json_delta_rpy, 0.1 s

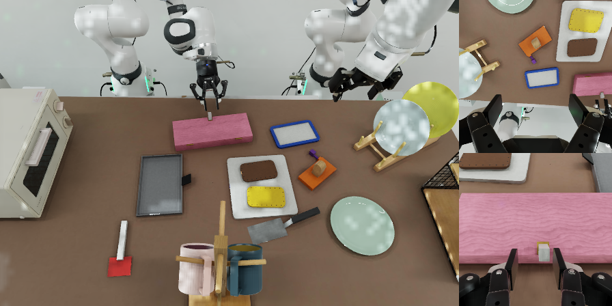R 244 -58 63, 77 13 -63, 16 -99 0, 40. L 491 297 350, -21 -3 -98, 9 -100 1, 87. Camera 1059 -28 894, -59 3 -81, 2 100 3

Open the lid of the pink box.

{"right": {"position": {"x": 0.3, "y": 0.1, "z": -3.2}, "rotation": {"roll": -0.1, "pitch": -0.1, "yaw": 0.1}}, "left": {"grip": 1.00}}
